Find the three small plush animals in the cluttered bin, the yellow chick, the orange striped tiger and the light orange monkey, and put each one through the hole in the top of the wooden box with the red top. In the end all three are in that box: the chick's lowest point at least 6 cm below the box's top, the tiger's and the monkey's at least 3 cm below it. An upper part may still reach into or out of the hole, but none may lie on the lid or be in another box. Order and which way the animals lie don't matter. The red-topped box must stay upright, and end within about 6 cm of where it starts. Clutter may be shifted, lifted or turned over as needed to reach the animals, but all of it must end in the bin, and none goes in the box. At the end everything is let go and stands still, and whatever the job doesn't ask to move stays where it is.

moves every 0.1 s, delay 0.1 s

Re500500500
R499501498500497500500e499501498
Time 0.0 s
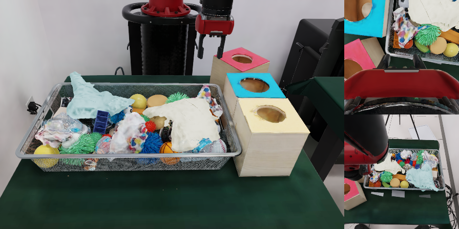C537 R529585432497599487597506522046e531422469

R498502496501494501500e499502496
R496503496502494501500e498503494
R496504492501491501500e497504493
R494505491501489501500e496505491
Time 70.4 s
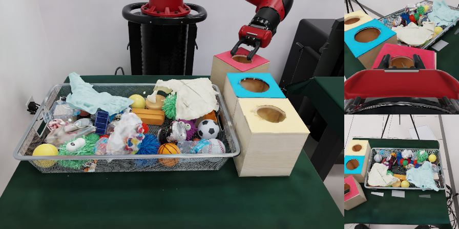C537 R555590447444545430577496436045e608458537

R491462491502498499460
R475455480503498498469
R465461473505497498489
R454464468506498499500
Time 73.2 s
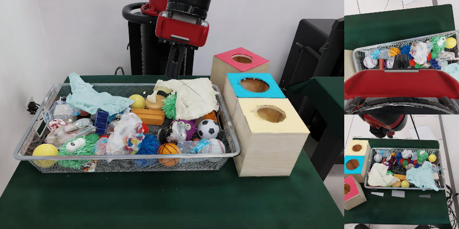C537 R499571370483593467598514488000e538437457

R428552471516492494500e422551441
R426548480514495494500e421550452
R428543490513496494500e425547463
R434537495510496494500e432543473
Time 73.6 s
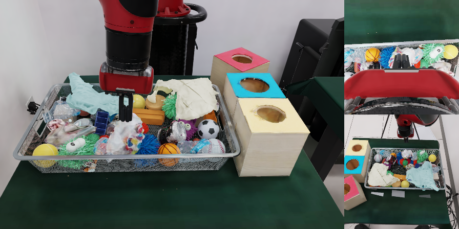C537 R475591360493599489600508504000e511455435

R443530500508499495500e442536482
R456523504506500496500e456527489
R472513502503500497500e473517494
R487506502e488507498
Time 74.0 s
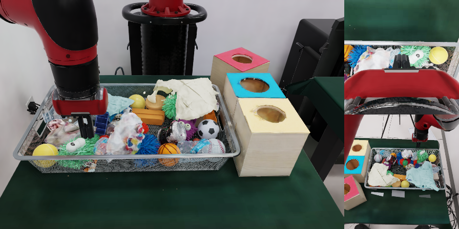C537 R455601360499600499600501508000e492468428

R496502500
R500501500
hold
R500502502
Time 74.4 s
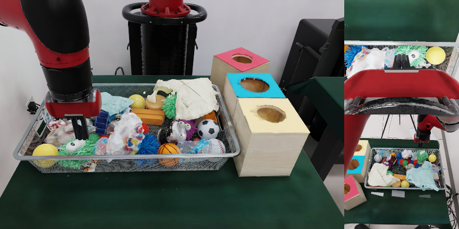C537 R453602360500600500600500508000e489469427

R500501502
hold
hold
hold
R499501501
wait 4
R500506500
R501512500
R501516500
R501516499
R501516499
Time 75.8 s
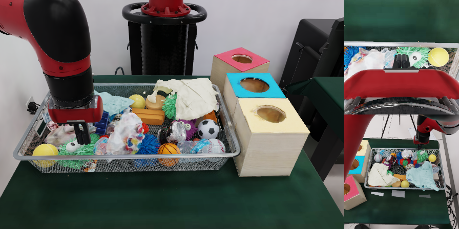C537 R454606360500600500600500508000e488472427

R501516499
R501513500
R500513500
R499514499
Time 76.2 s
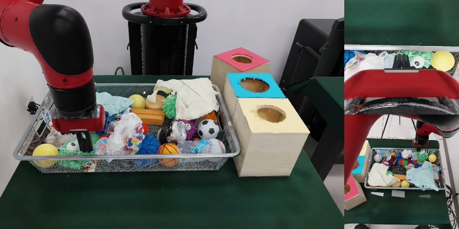C537 R454612360501600500600499508000e488476425

R498517500
R498518502
R497519503
R492519506
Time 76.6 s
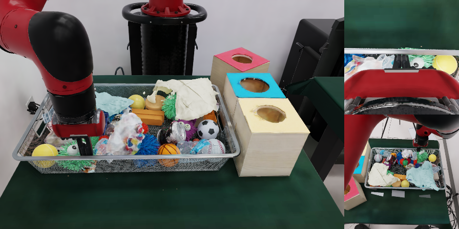C537 R454614359501600500600499507000e487479425

R500500500500500500500
R500500500
R505503499
R505501499
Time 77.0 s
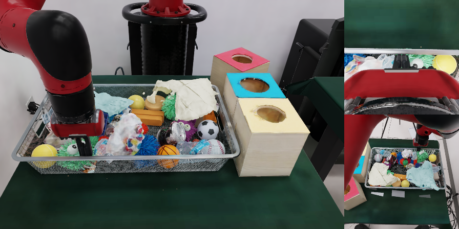C537 R454613358502600500600498507000e487479425

R504501499
R502500499
R502500499
R502500499
R501500499
R500499500
R500499501
R499499501500499501500
